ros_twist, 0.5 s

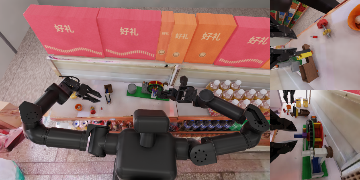R 399 -84 123, 31 66 -68, -5 -70 -71, 29. L 342 333 112, -3 -74 -67, 100 -7 4, 28. Camera -167 46 1088, 53 3 -85, 8 -100 1

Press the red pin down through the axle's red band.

right_twist: {linear: {x: 0.000, y: 0.000, z: 0.000}, angular: {x: 0.00, y: 0.00, z: 0.00}}
right_gripper: {position: 0.030}
left_twist: {linear: {x: -0.038, y: 0.040, z: -0.060}, angular: {x: 0.08, y: 0.02, z: -0.14}}
left_gripper: {position: 0.027}
